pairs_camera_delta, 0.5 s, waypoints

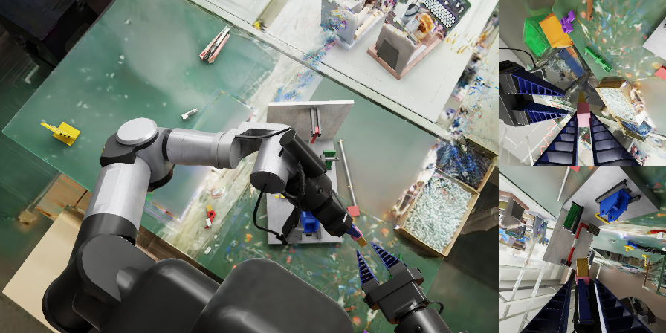R 251 181 858, -31 -65 69, -79 58 19, 33. L 228 143 870, 61 61 51, -18 -52 84, 16. Camera 1130, 0 -28 -96

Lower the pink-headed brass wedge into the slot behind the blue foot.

R: position x=-8 y=-18 z=+18 rotation rx=-0.1 ry=-0.2 rz=+0.1 grip=+1 | L: grip=-16
